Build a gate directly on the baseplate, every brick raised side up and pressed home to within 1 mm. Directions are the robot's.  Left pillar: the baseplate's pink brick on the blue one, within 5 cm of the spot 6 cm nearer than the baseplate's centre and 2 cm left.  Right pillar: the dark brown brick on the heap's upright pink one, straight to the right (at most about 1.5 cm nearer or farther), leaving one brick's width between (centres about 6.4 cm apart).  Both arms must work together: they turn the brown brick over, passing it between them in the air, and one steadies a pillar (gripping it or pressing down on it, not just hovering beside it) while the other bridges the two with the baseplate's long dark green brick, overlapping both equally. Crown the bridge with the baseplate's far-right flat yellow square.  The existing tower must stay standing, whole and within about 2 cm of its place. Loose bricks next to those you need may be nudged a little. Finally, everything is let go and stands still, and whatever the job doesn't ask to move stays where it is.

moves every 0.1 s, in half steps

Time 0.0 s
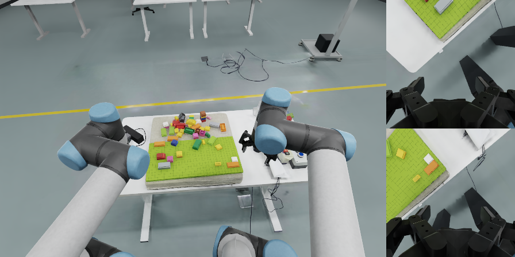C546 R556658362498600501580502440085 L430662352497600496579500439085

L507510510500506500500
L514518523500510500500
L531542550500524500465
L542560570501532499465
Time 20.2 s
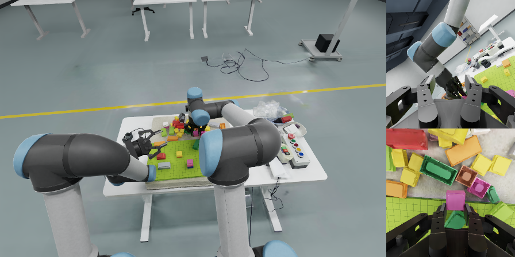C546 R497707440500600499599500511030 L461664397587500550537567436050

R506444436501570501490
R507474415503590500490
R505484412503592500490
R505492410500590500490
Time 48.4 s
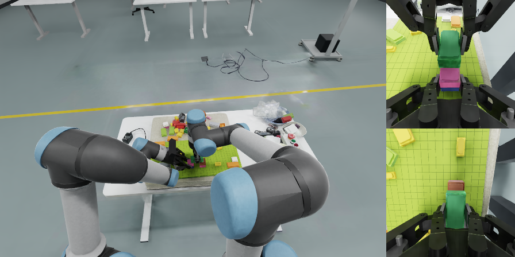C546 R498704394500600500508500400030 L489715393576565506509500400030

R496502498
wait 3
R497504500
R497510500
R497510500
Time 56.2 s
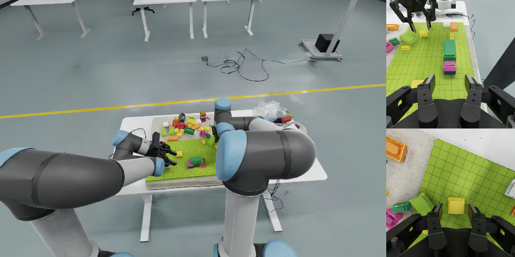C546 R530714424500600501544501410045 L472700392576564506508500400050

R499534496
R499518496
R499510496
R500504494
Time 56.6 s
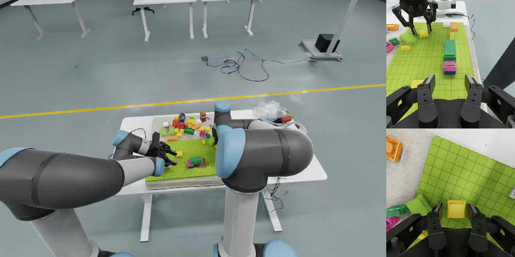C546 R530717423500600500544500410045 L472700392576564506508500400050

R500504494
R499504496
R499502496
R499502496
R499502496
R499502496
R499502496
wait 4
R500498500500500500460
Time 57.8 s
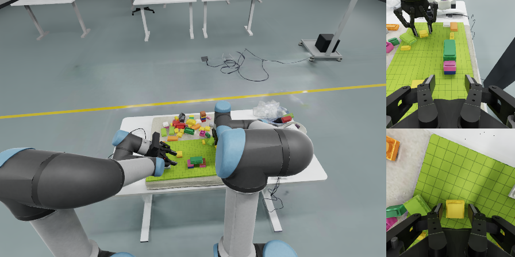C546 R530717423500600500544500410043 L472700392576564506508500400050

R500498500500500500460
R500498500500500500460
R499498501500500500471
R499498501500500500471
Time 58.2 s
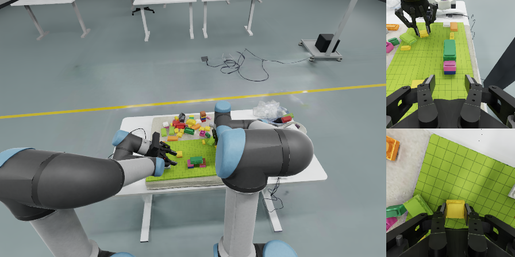C546 R530717423500600500544500410030 L472700392576564506508500400050

R500498500500500500471
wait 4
R499482501
R499466501
R497424500
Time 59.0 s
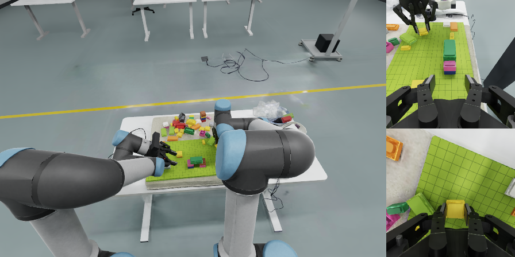C546 R530714423500600500544500410030 L472700392576564506508500400050

R496392498
R468388472501510501490
R440408449501520501490
R413448423500530500490
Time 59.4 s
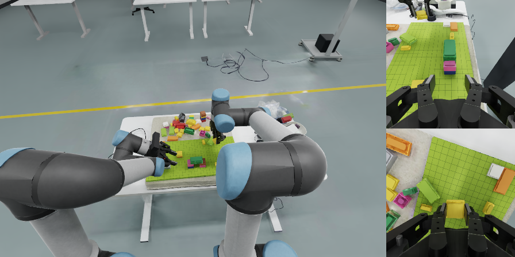C546 R523695417500600500536500407030 L472700392576564506508500400050

R404474417500532500490
R400496410500534500490
R400498410500534500490
R410510420500530500490
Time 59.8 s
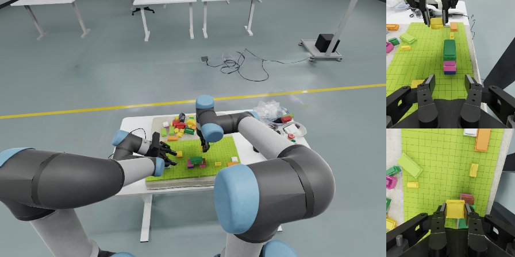C546 R506693401500600500516500401030 L472700392576564506508500400050

R422522430500524500490
R457532461500514500490
R481536483
R499528499
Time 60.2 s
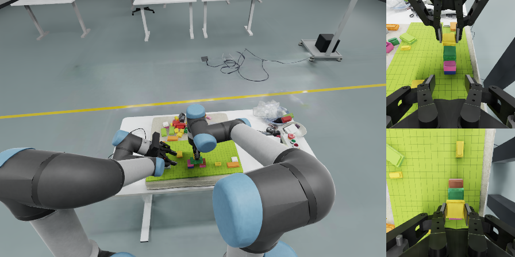C546 R498698394500600500507500400030 L472700392576564506508500400050

R499520499
R499508499
R500506500
R499506499
R499506499
R500506500
R501504499
R500504500
R500504500
R500504500
R500504500
R500504500
hold
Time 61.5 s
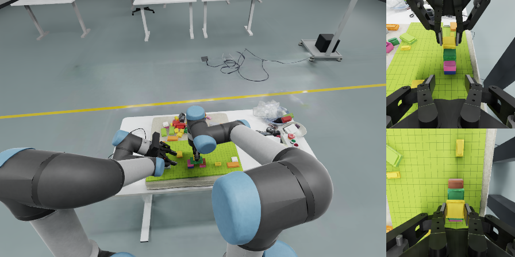C546 R498700394500600500507500400030 L472700392576564506508500400050

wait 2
R501506499
R500510497500498500490
R500512497
R500510500
R501506499
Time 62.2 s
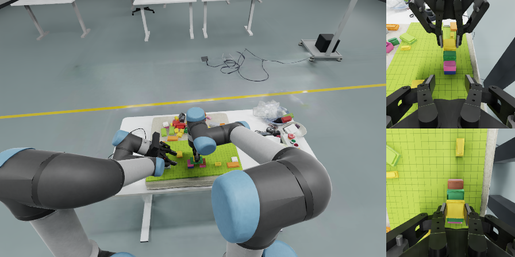C546 R498702394500600500508500400030 L472700392576564506508500400050

R503504494
R504504496
R504502502
R503500506
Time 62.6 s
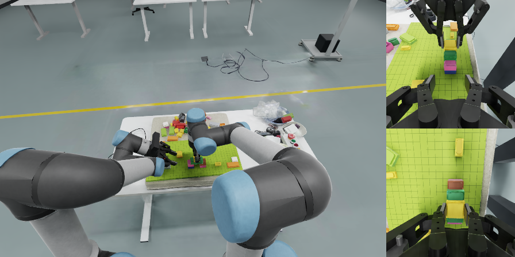C546 R498702393500600500508500400030 L472700392576564506508500400050

R500500506
R497500503
R494498503
R494498500
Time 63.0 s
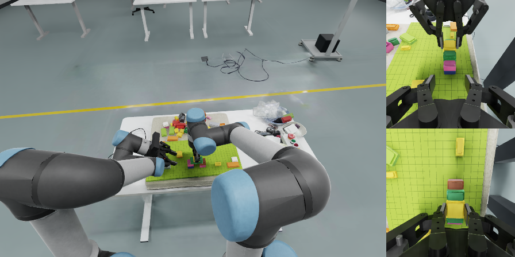C546 R498703394500600500508500400030 L472700392576564506508500400050

R497498497
R502498496
R503498494
R504498499
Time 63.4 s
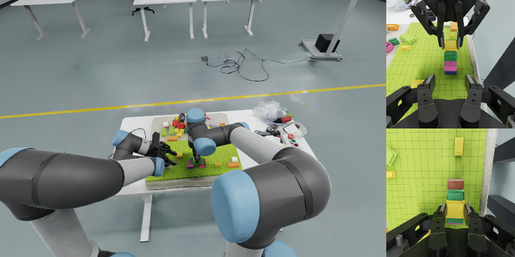C546 R498703393500600500508500400030 L472700392576564506508500400050

R506498500
R504498502
R501500501
R500502503
R499504501
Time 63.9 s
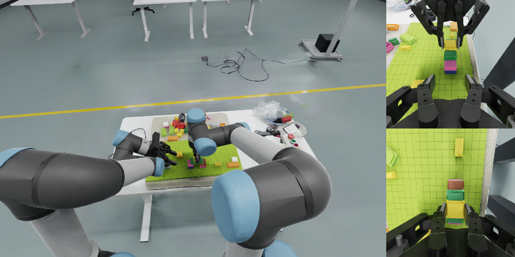C546 R498703393500600500508500400030 L472700392576564506508500400050

R499504501
R499504501
R500504500
R500504500
R499504499
R499504499
R499504499
R501504499
R501504499
R499504499
R500504497
R500504497
R500504497
R500504497
R501504499
R500504497500500500521
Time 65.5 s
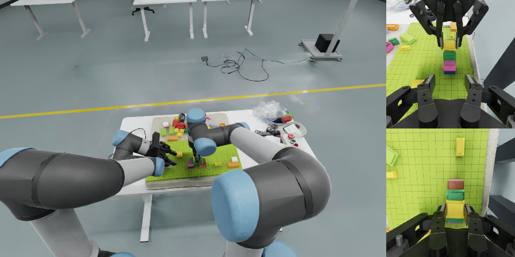C546 R498703394500600501508501400030 L472700392576564506508500400050

R500504497500500500521
R500504497499500499521
R501504499499500499513
hold
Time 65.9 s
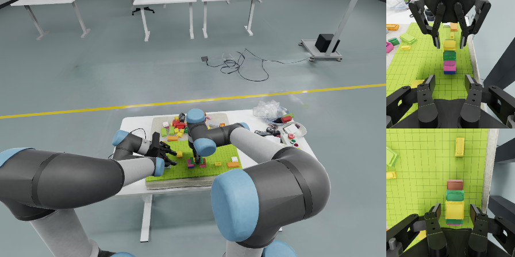C546 R498703393500600500508500400051 L472700392576564506508500400050

hold
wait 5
R500480500
R500460500
R504422502
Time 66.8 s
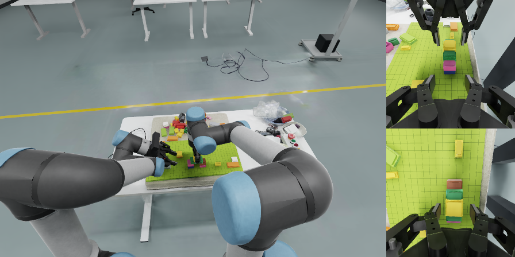C546 R498699393500600500508500400051 L472700392576564506508500400050

R511400503
R514408503
R513436505
R507468504
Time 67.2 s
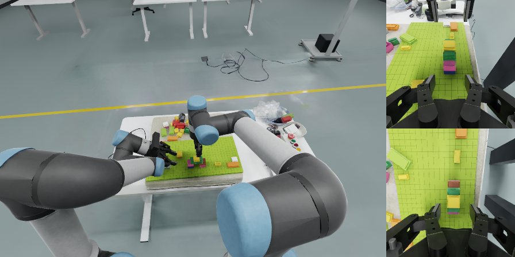C546 R500686393500600499508499400051 L472700392576564506508500400050

R504482504
R501492501
R501492501
R501492501
R501494501
R501494501
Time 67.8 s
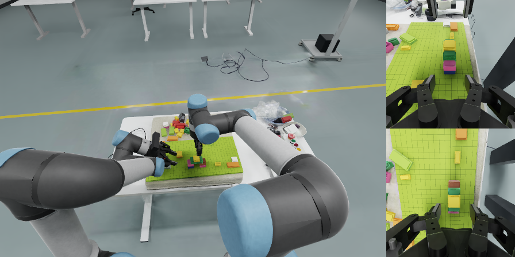C546 R500685393500600500508500400051 L472700392576564506508500400050

R501496501
R501496501
R501496501
hold
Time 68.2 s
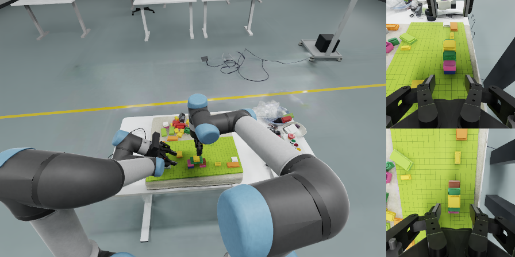C546 R501685393500600500508500400051 L472700392576564506508500400050

hold
hold
hold
hold
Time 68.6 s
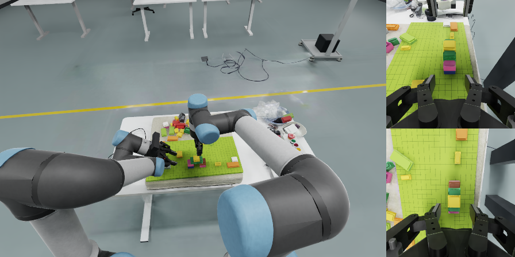C546 R501685393500600500508500400051 L472700392576564506508500400050

hold
hold
hold
hold
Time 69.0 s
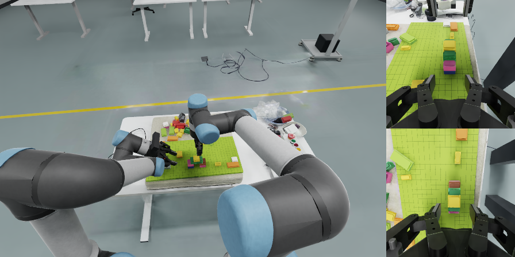C546 R501685393500600500508500400051 L472700392576564506508500400050

done
